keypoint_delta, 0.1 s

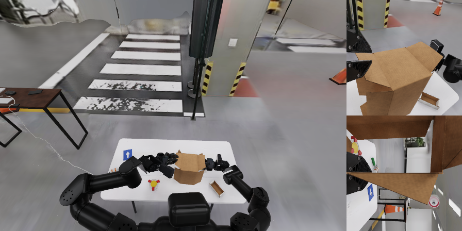R 167 1045 519, -99 0 10, 10 0 99, 4. L 32 855 457, 64 60 47, -25 75 -62, 16. Camera 1299, 1 71 70, 100 -2 0

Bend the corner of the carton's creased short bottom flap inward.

R500500500500500504500500495 L492512498496496514503483510
